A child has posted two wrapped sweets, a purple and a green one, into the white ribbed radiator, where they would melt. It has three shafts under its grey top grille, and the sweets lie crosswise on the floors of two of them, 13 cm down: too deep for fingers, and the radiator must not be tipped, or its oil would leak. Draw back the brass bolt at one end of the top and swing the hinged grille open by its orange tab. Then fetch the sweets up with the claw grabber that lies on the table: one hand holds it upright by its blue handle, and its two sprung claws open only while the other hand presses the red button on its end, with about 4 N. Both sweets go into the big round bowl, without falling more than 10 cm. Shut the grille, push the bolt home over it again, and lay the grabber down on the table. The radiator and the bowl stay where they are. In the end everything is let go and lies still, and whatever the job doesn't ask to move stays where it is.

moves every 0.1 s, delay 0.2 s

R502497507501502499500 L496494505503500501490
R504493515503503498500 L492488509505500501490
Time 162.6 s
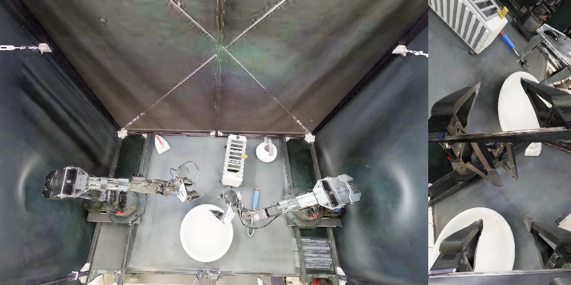C564 R503745289418550529545525586073 L488744304581558509545448428073

R507487525505505497500 L488479515508500502468
R504485519503504499500 L490482512505500502473
R505480522503505499500 L489477515504499501485
R506477525504506498500 L489470517506499501500
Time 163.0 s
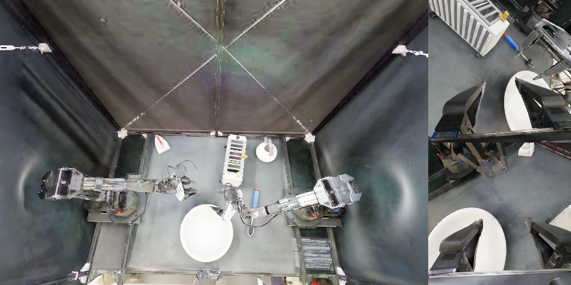C564 R506746295422553535550518585073 L483740308579560514546457422040

R508474530504507497487 L486464522510499501474
R509475532503507497487 L485463523511500501474
R510477531503507497492 L484463524512500502484
R507479522502505499500 L488471519509500501500
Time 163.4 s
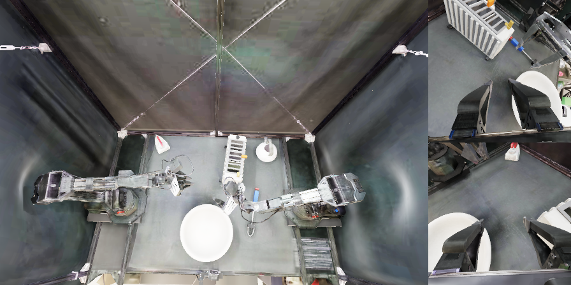C564 R509743303428556541555510583065 L478733313577561519547466419021

R508482520501504498494 L488471518509500501487
R509482521501504497494 L487468520511501501488
R512481524502505496500 L485464524512500502500
R509483519501504497500 L489470519509500501500
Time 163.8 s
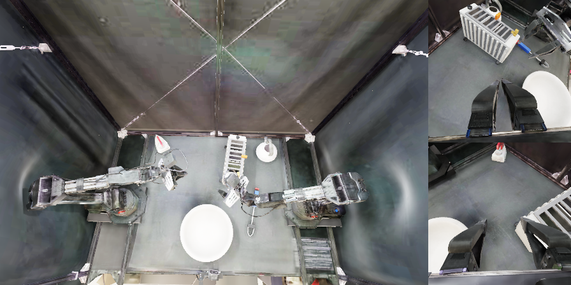C564 R513740312435559547560503580057 L472724320575561526547478415002

R510483518500503496494 L488470518509500501500
R513483519500502495494 L487467520510500501500
R514482520500503495500 L486467521511500501500
R518482520499502494494 L489472517508499500500
